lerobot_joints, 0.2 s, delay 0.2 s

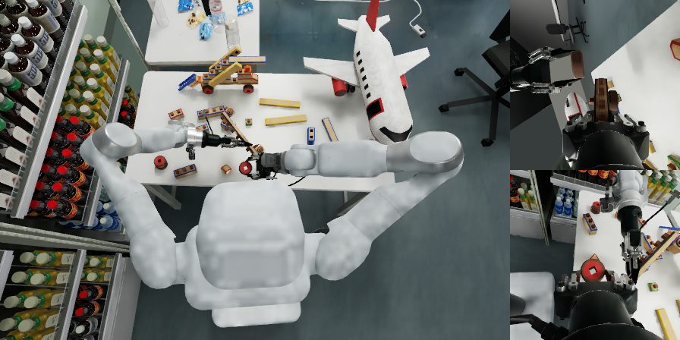R joints 62 41 -108 133 73 -24 -3, 344 -8 154, 22 57 -79, 97 -9 20, 51. L joints -40 -64 127 -81 36 -14 -64, 449 -23 131, -9 -97 -24, 32 20 -93, 31. Camera -27 -25 1216, 32 -1 -95, -6 -100 -1
{"right_j1.pos": 61.7, "right_j2.pos": 40.5, "right_j3.pos": -107.5, "right_j4.pos": 132.6, "right_j5.pos": 73.4, "right_j6.pos": -23.8, "right_j7.pos": -2.8, "right_grip.pos": 57, "left_j1.pos": -39.9, "left_j2.pos": -63.8, "left_j3.pos": 126.9, "left_j4.pos": -81.0, "left_j5.pos": 36.3, "left_j6.pos": -13.5, "left_j7.pos": -63.5, "left_grip.pos": 35}

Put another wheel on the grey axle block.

{"right_j1.pos": 69.5, "right_j2.pos": 32.8, "right_j3.pos": -113.9, "right_j4.pos": 125.3, "right_j5.pos": 56.8, "right_j6.pos": -13.4, "right_j7.pos": -22.7, "right_grip.pos": 11, "left_j1.pos": -39.9, "left_j2.pos": -63.8, "left_j3.pos": 126.9, "left_j4.pos": -81.0, "left_j5.pos": 36.3, "left_j6.pos": -13.5, "left_j7.pos": -63.5, "left_grip.pos": 0}
